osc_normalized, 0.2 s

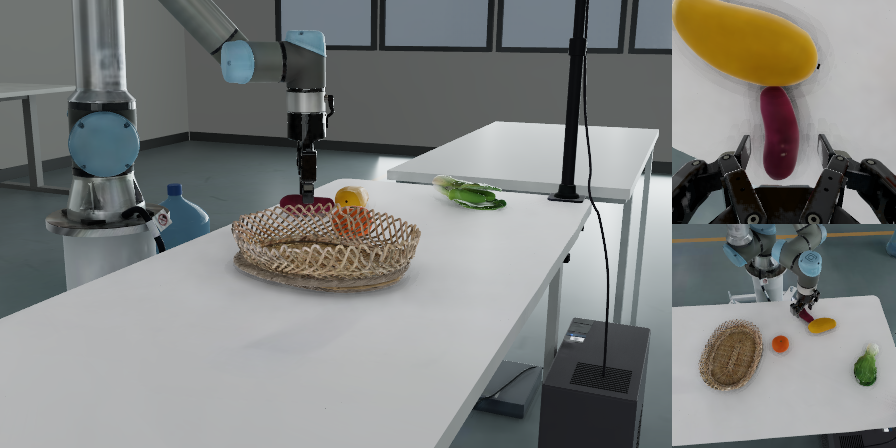R 256 309 38, -1 0 -100, 84 -54 -1, 72. Camera 1489 -601 363, -76 61 -24, 62 78 0

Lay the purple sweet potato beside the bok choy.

[0.003, 0.002, -0.022, 0.000, 0.000, 0.000, -0.63]
